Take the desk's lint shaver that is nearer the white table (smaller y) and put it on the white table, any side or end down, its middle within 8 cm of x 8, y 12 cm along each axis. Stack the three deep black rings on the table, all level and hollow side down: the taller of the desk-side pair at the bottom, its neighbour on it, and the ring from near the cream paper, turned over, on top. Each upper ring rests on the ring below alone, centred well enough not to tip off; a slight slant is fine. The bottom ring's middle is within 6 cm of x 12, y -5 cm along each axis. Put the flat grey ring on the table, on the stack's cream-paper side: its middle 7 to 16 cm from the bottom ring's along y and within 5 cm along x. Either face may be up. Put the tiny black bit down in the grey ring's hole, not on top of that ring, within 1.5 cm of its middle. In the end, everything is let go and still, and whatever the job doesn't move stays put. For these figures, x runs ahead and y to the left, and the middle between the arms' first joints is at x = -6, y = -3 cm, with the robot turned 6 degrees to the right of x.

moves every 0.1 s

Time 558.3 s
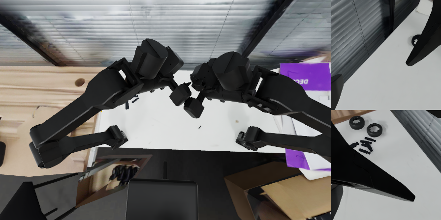C576 R512613299435566536549501587087 L509608308566561544555501417087

R506500496 L494500496
R512499493 L488501492
R517499492 L483501492
R521500493500501500500 L479497492501498500500
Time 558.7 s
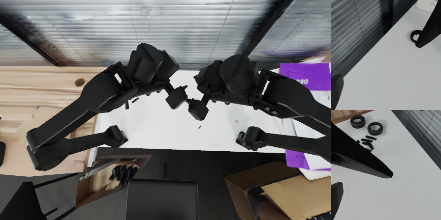C576 R516613296434566536550502587086 L505609305566562544555500417087

R523504507499506498500 L474500511500492501500
R525506520499511497500 L468502529499485502500
R533509532498516496500 L453504544498478503500
R540511536497518495500 L442505548497474503500
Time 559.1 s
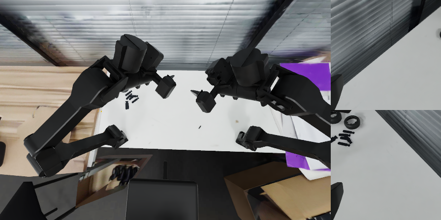C576 R527615305443569545563501577086 L491611317552565555572501431087

R546513535496520495500 L432506546496471503500
R547512532496520495500 L430506540496472503500
R549512528495520496500 L426505532496472502500
R550512525495520496500 L423506526496472502500
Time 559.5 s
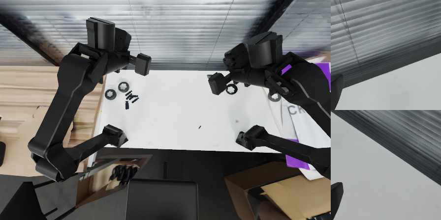C576 R543619317460574554581501559086 L466614332529570565592500460087

R551513520495520496500 L422506516496472501500
R552512517495520497500 L421507510495472501500
R554512512495520497500 L420506501495472500500
R554513508494519498500 L420506494495472500500
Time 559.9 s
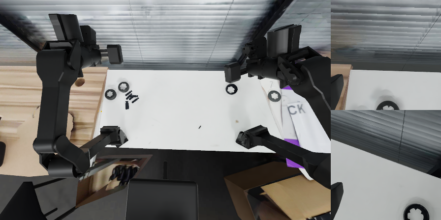C576 R566625325481580557595501530086 L431618337499576565600499503087

R553513503494520498500 L423506486495472500500
R553512500494520499500 L425506480495472500500
R551512496494519499500 L427506471496472499500
R551512493494520499500 L429506465496471498500
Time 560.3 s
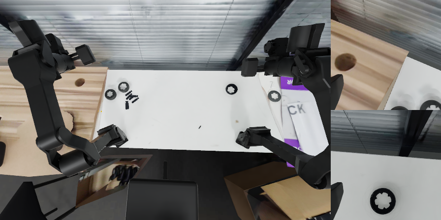C576 R587629326498584554600501502086 L401621328476581554591500541087

R549512489494520500500 L435506457496472498500
R548513486493520501500 L440506453496472497500
R546512482493519501500 L445506447496472497500
R545512479494519501500 L449507442496472497500
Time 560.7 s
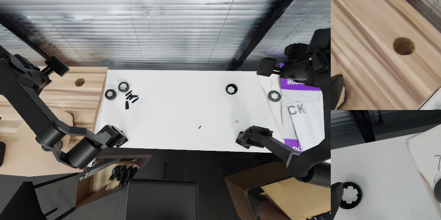C576 R606634320511589545597501474086 L377625309463585536568499573087

R541511476495519501500 L457507436497472496500
R537511475495518502500 L462506433497471496500
R526508480496513501500 L471506434498473496500
R517505487497509501500 L477505435498474496500
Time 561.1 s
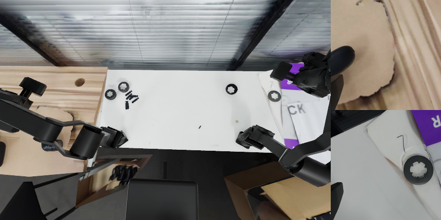C576 R619637313518591537589501454086 L364628287458589519540499592087

R506503494498503500500 L487504451499481497500
R502501496 L493501467499488499500
R499500498 L498499486500495500500
L500499494
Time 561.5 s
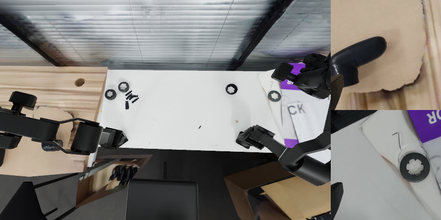C576 R620638312519592535588500452086 L360630273458590510521499598087

L500498499
L500498499
L500498499
L501498498
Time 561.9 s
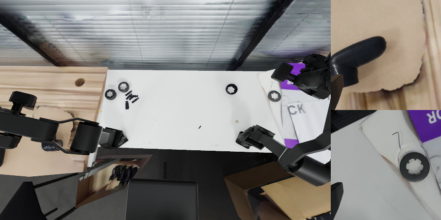C576 R620638312519592535588500452086 L360629273458590510521499598087

hold
hold
hold
hold
R503504500499502501500 L498503499497504499500
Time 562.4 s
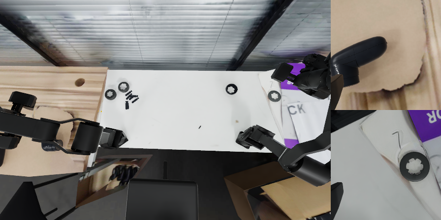C576 R620638311519592535588500452086 L360629272458590510521499598087

R506509499498503502500 L497507497495508499500
R512521497495505503500 L493515494489519497500
R517530497493507504500 L490521491485527495500
R521536496492508505500 L489527488483533493500
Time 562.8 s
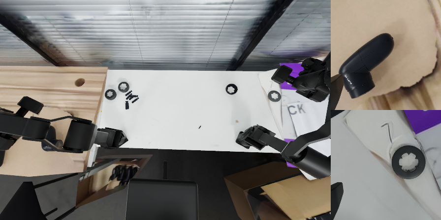C576 R626647310517595526584500445086 L357636270466594507549512587087

R522538496492509506500 L488527487484535493500
R521537496492508506500 L488528487485536493500
R520535496493507506500 L488528487486537492500
R514525497495505504500 L489526487488535492500
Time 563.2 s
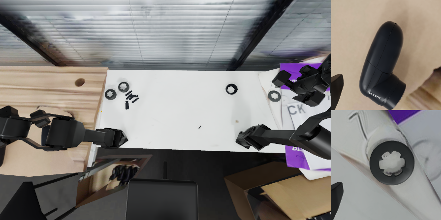C576 R634661309512598515577500436086 L353647264478598503585518549087

R509516499497504503500 L489524487490533492500
R504507500 L493517490494524495500
R501503500 L495511493496515497500
L498505497499506498500
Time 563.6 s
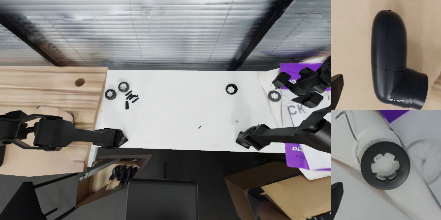C576 R635664308510599512576500435086 L350653261485599501597514521087

hold
hold
hold
hold
R501506501498500502493 L497506500499500498493
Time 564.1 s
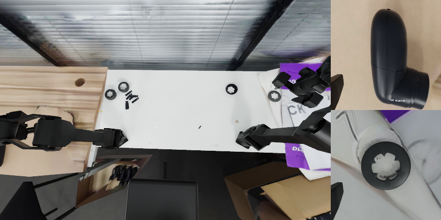C576 R635665308510599512576500435084 L350654260486599501597513519084

R501512503496500504493 L496512499499499495493
R501523505492500507500 L494523498500499490500
R501530506490499508500 L492531498500499486500
R501528504493500506500 L493531499500499490500
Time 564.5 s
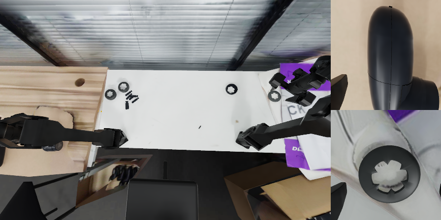C576 R636674310501600502576501435080 L347663260500600500598500521080

R501522502496500503500 L496527499500499495500
R501514501 L499525500
R500509500 L500524500
R499507500499500501469 L500517500
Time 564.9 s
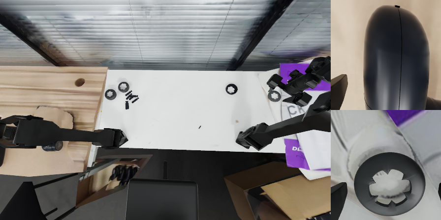C576 R637677310501600499575499434073 L347673260503600500598497521080

R499506499499500501469 L501512500
R498504499500500502483 L501506500500500500460
R500500500500500500500 L500500500
R500500500500500500500 L500500500500500500515
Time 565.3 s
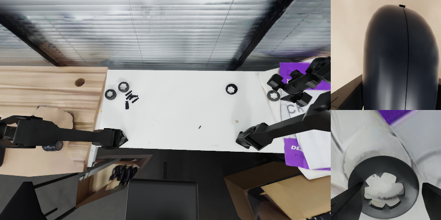C576 R637678311500600500575500434049 L347675260503600500598497521047

L500500499500500500533
L500500499500500500524
hold
hold
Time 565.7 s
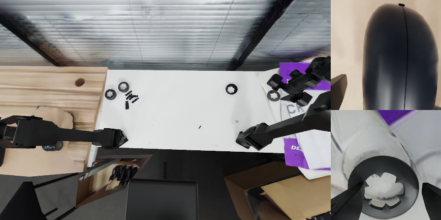C576 R637678311501600499575499434049 L347675260503600500598497521080

hold
hold
hold
R500497500 L500500500500500500460
R500493500 L500500501500500500460
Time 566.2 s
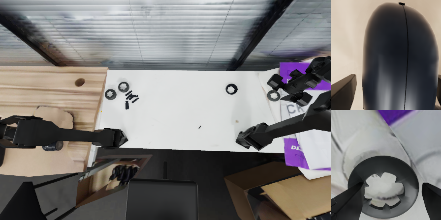C576 R637677311501600499575499434049 L347675260503600500598497521056

R500486500500502500536 L500500500500500500468
R500482499500504499536 L499500500500500500487
R498482501501514497523 L500500500500500500488
R496486501501524495500 L500500500500500500488
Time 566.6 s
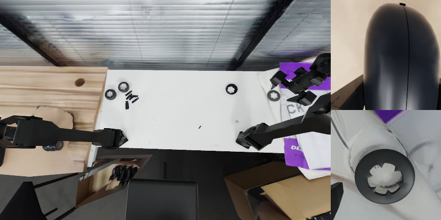C576 R636671311503600499567498426086 L347675260503600500598497521046

R496488500502534494500 L500501500500500500488
R495488499503539493500
R494489499504538493500
R495489500505536493500
